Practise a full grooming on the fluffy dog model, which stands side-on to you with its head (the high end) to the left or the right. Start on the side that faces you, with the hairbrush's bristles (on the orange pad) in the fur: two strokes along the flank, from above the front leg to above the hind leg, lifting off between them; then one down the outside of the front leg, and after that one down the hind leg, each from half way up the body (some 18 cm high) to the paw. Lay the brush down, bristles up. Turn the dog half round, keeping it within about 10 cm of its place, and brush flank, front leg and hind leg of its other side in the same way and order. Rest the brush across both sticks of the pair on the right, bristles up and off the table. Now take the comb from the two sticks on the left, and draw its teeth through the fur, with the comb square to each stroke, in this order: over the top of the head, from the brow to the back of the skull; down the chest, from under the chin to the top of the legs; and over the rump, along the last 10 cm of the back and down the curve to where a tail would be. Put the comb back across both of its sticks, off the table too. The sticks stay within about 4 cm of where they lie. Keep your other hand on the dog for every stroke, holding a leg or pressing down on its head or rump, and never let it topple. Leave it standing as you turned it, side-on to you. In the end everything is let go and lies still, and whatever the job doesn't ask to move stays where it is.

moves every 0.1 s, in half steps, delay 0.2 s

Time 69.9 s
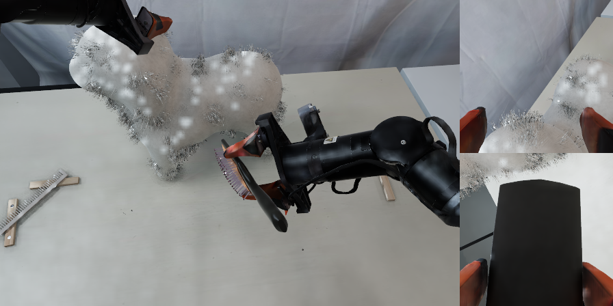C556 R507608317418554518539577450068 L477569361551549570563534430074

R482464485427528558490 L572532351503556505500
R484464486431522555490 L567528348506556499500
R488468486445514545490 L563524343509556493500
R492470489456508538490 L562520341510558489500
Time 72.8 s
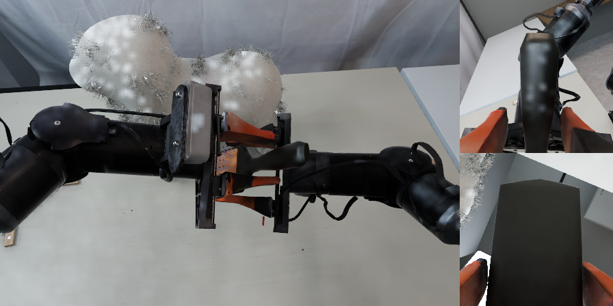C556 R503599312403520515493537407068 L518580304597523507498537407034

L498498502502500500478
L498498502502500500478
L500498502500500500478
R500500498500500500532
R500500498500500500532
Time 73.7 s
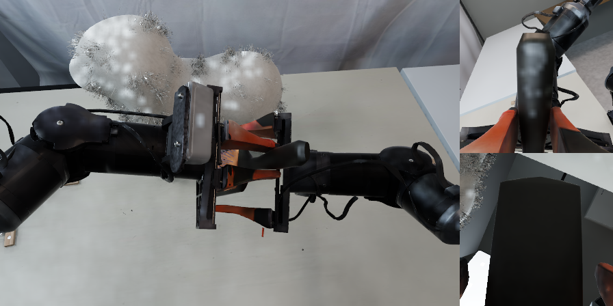C556 R503599312403519515493537407098 L518581304597523507498536407023

hold
R523496495499504490500
R546490491499510478500
R578486491495524467500
R598484494492536458500
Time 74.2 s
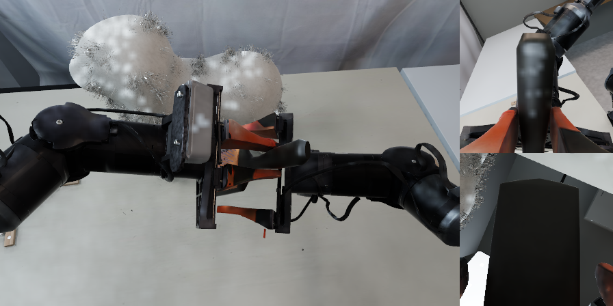C556 R504599312404522516493537407099 L518581303597523506498536407023

R613504512507546451500 L505532497494500513490
R619526529522548443500 L511564492484498528490
R609544540546532434500 L516612484473498547490
R600550549561516428500 L521646481465496560490
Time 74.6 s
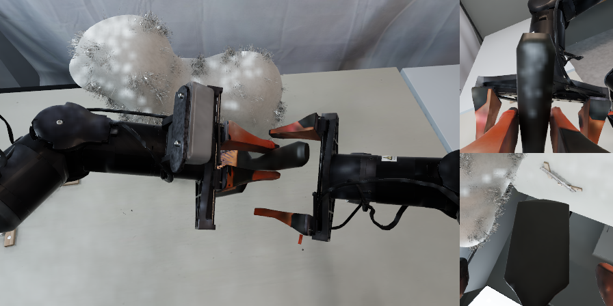C556 R519598310415542532486540409099 L518582303596526506496534406023

R586552549565500427500 L519668481466492570490
R578552548563490426500 L515676478467490572490
R566560534548484434500 L513676478473486573490
R556568520537480439500 L511674477479484572490
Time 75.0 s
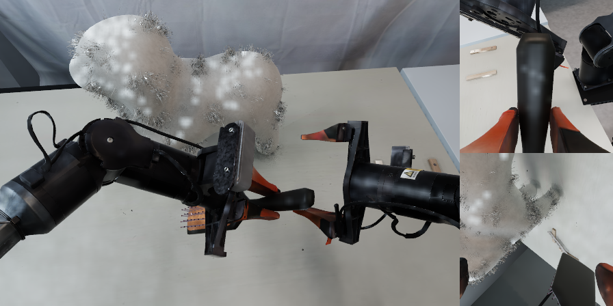C556 R533607316436557551501568426099 L520604298583556498488514402023

R545562511525482451500 L513674478488482569490
R537550507518484460500 L515672478494482566490
R525526508514492476500 L515658480504484557490
R517510511510498485500 L515646482509486550490
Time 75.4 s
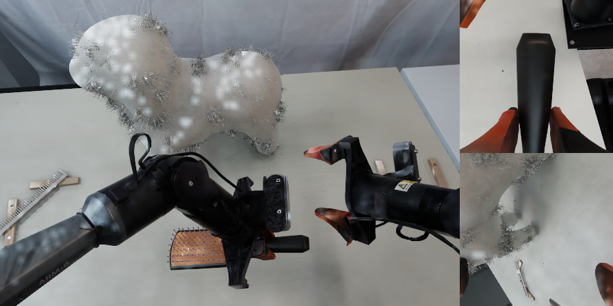C556 R541618317448565555531575441099 L522633293553584493493496400023

R512500512507502493500 L512614488513490536490
R510496512507502495500 L511588492512492528490
R509496509505502497500 L508550497510496514490
R509496509505502497500 L508522503507498505490
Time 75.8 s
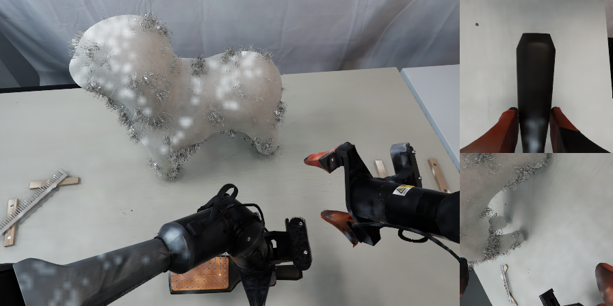C556 R542621317450567555538574444099 L523655289528596498501497400023

R507496509505504497500 L508508503
R505496507 L506504503
R503496505 L506504503
L506504503
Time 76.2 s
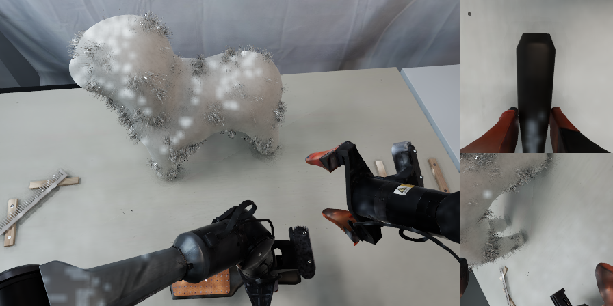C556 R543621318452567557539574445099 L523659288523597500503500400023

R498496500 L504504503
R498496500 L504504501
hold
hold
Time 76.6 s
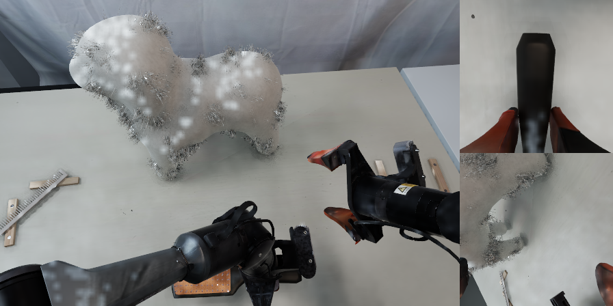C556 R544621319453567557539574445099 L524660289524597502502501400023

hold
hold
hold
hold
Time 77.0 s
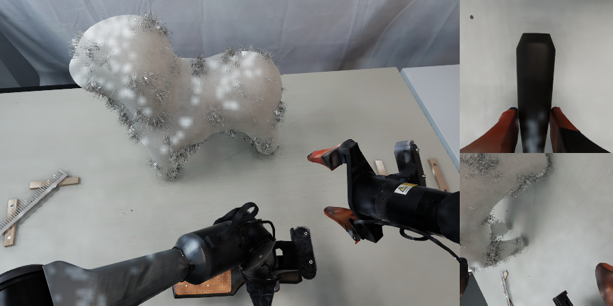C556 R544620319453567558538574445099 L524660289524597502502501400023

hold
L500524500502502502490
L502550500503502505490
L504560501
L502558498500500502490
L500546498
L498540498
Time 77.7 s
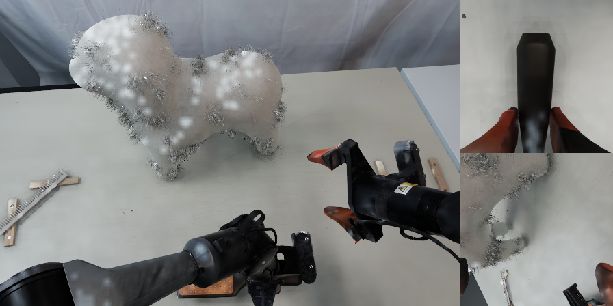C556 R544620319453567558538574445099 L525666289522597503501503400023

L497526495
L497514495
R489522523505494493496 L497506493498500500530
R477542547512488486500 L497504493498500500530
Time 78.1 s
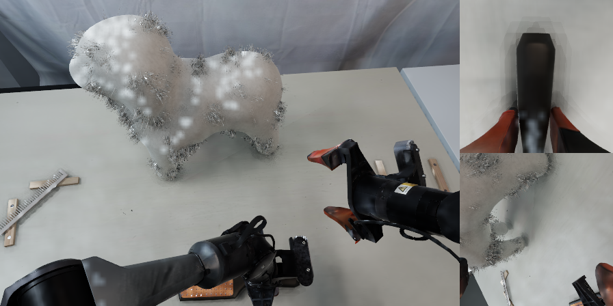C556 R544620319453567558538574445099 L526672290523597504502503400023

R464574580522484471500 L501468492498502498524
R459604601526486461500 L506430489498502498505
R462632597523488451500 L463406493497498506500
R469650588520492444500 L419398500494494515500
